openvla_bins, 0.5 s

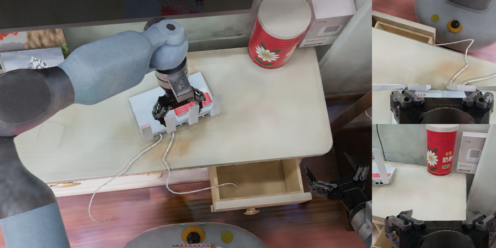R 343 86 1079, -24 -60 76, 95 -31 5, 104. L -10 -12 1150, 11 51 85, -92 37 -10, 93. Camera 1558, 0 -26 -97

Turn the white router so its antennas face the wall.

128 128 128 128 128 128 255 137 119 125 121 120 77 128
